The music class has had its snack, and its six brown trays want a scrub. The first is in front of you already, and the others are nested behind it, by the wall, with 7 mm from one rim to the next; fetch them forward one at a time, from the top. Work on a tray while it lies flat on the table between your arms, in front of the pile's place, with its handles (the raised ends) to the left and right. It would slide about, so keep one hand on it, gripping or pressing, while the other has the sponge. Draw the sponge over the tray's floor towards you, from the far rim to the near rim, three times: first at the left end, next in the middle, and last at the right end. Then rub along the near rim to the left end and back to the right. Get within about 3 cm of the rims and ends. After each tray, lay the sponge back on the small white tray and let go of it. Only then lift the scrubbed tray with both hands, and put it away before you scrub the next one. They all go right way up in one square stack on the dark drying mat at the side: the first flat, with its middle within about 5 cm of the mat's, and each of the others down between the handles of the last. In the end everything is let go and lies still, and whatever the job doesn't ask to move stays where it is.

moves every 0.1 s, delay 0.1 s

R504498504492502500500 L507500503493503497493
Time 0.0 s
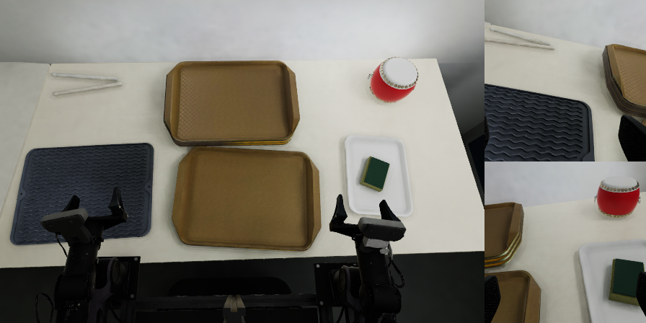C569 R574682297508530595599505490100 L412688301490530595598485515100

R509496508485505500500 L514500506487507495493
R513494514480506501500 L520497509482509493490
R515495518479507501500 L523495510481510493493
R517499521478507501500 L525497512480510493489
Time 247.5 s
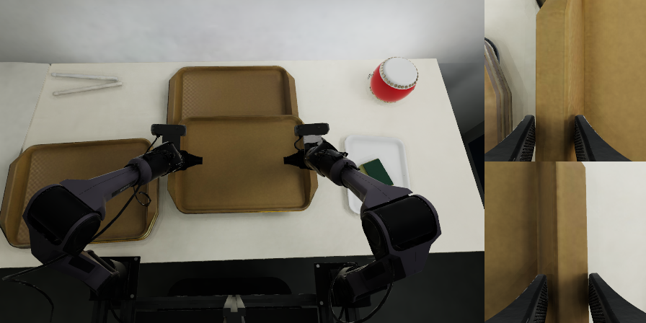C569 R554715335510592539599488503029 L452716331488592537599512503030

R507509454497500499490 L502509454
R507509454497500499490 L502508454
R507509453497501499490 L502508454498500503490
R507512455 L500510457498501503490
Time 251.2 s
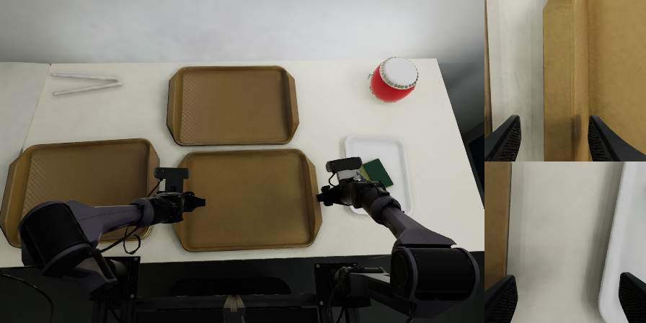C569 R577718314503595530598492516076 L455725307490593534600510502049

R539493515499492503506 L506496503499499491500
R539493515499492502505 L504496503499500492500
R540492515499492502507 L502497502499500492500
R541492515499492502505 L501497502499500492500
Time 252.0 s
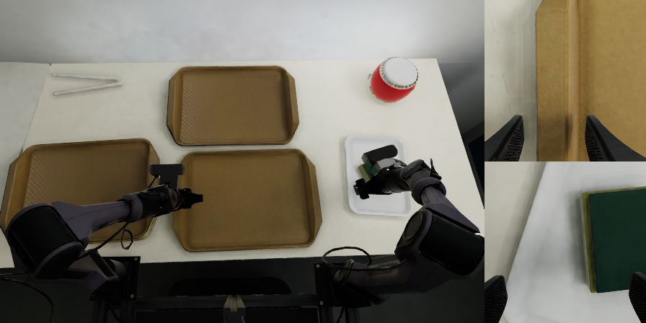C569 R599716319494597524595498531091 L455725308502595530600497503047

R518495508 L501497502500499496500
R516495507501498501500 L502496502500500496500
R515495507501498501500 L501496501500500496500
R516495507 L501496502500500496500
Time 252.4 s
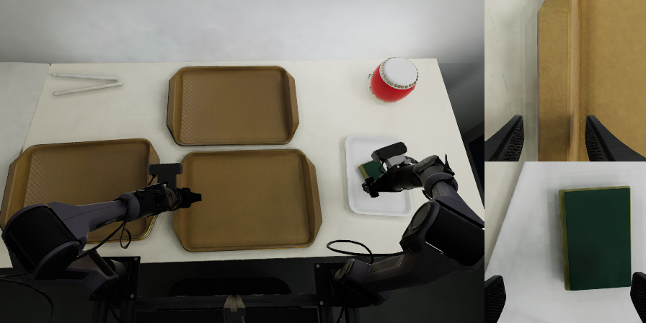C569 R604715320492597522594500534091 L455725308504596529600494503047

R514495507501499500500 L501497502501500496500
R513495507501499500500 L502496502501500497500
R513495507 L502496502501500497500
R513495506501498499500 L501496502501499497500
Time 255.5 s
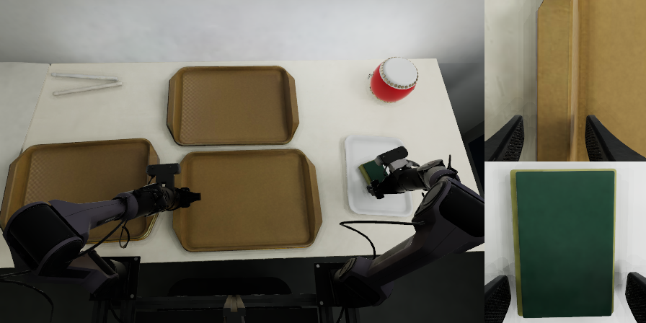C569 R611728322490597522593501537084 L455727309508595530599490504047

R500500500500500500460 L500500500499500500460
R499500500500500500460 L500500500500501500469
R500500500499500500460 L500500500500500500474
R500500500499500500460 L500500500500500500474
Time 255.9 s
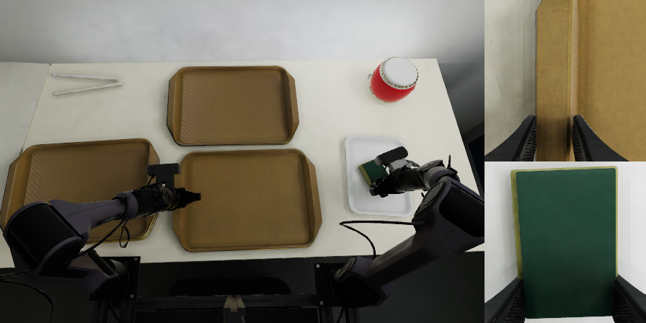C569 R610728322490597522593501537056 L455727309509595529599490504027

R500500500500500500460 L500500500500500500474
R500486500 L500501500
R499472500500498500490 L500503500
R485472501500494500490 L500503500
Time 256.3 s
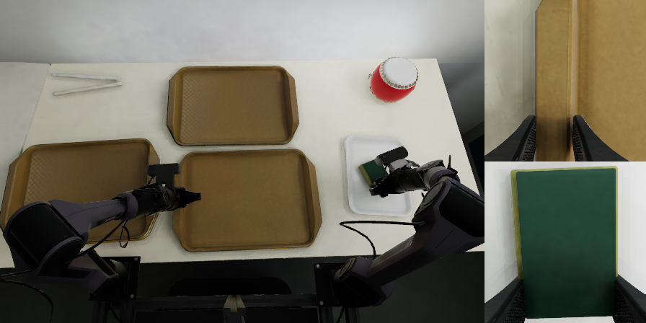C569 R610726322490597522593501537056 L455727309509595529599490504027

R471477503500490500490 L500502500
R461485504500488500490 L500503499
R457490502500488500490 L500503499
R456492500499488500490 L500502499
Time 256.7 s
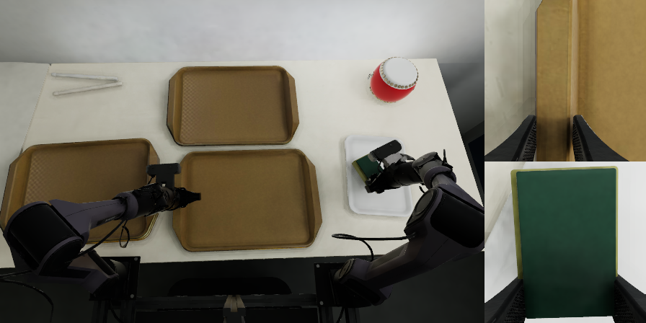C569 R600720324488597521588501547056 L455727309509595530599490504027

R457493500500488500490 L500502499
R457492501500489500490 L500502499
R458492501500489500490 L500502499
R458492502500489500490 L500502499
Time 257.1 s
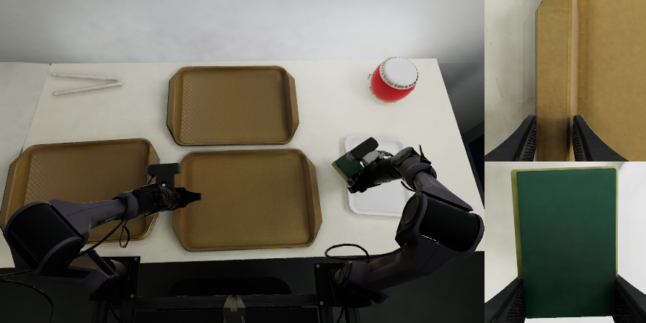C569 R585719325485597519581502559056 L455727309509595530599490504027

R458493501500489500490 L500502499
R458494501500489500490 L500502499
R458495500500489500490 L500502499
R458496501500488500490 L500502499
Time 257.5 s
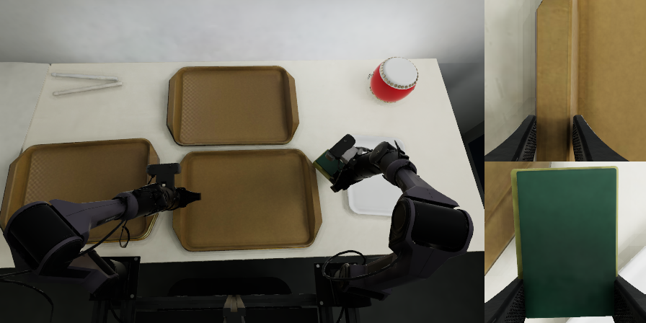C569 R571718326482597516573502569056 L455727309509595530599490504027

R458496502501488500490 L500502499
R458496503501489499490 L500502499
R458495505502489499490 L500502499
R458495506501489500490 L500502499
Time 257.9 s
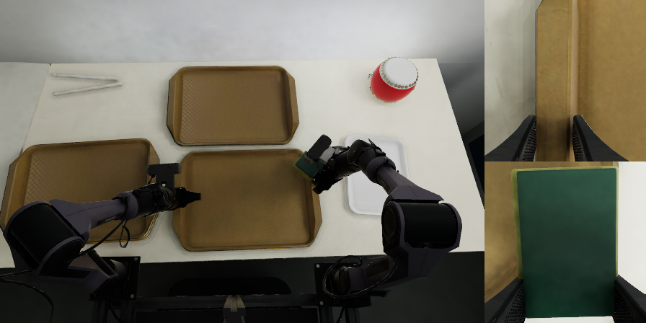C569 R557717326480597513563502578056 L455727309509595530599490504027

R459497506501489500490 L500502499
R458498506501489500490 L500502499
R458498505501489500490 L500502499
R458498505501489500490 L500502499
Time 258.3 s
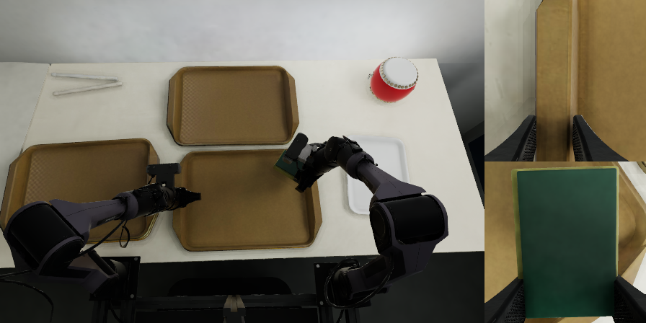C569 R543717328479597511552501585056 L455727309509595530599490504027

R458498505500489500490 L500502499
R458499504500488499490 L499502499
R458500503500488499490 L499502499
R458500503500488500490 L500502499
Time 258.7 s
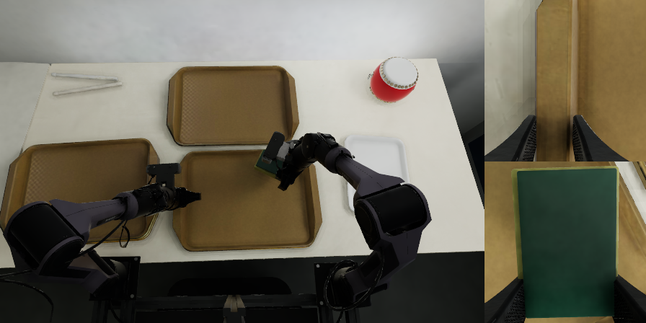C569 R529718330477597509540501592056 L455727309509595530599490504027

R458499503500489500490 L500502498
R457499503500489500490 L500502498
R457499503500488500490 L500502499
R458499503500488500490 L499502499
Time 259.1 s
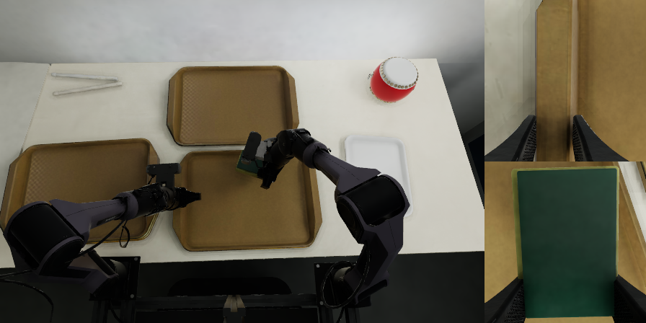C569 R514719331476597506528501596056 L455727309509595530599490504027

R458499503500488499490 L499502499
R458498502500488499490 L500502499
R458498502500488499490 L500502498
R458498502500489500490 L500502498
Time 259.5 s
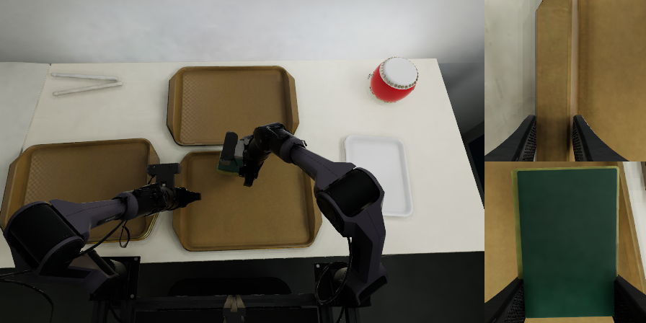C569 R500719333476597502515501599056 L455727309509595530599490504027

R459498502500489500490 L500502499
R472498502500492500490 L499502499
R476498501501492499490 L499502499
R477498501501492499490 L500502499
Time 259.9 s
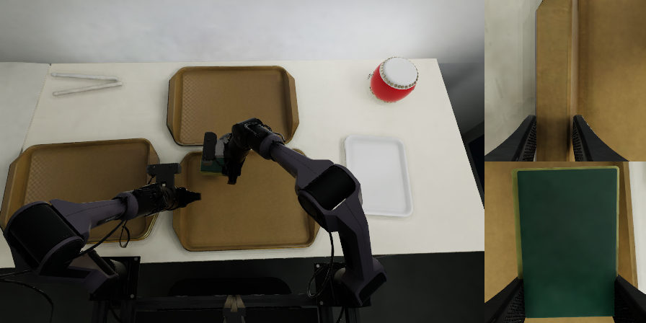C569 R489720333475597500505502600056 L455727309509595530599490504027

R476498502501492499490 L500502498
R482498501500494500490 L500502498
R489502501500496500490 L500502499
R494506501501497500490 L499502499
